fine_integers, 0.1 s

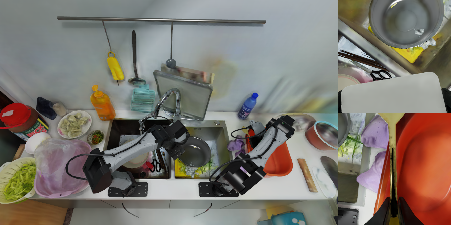R 171 -394 374, 19 -2 -98, 20 -98 6, 9. L 176 3 347, 25 -24 -94, -78 -62 -5, 89. Camera -185 41 1178, 56 -2 -83, 0 -100 2
17112,-39414,37430,30738,3112,2901,858,17603,284,34742,26821,-13144,5100,8920

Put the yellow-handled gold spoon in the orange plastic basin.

17165,-40667,38234,30629,2754,4117,0,18503,-1500,32928,26963,-13088,5207,4784
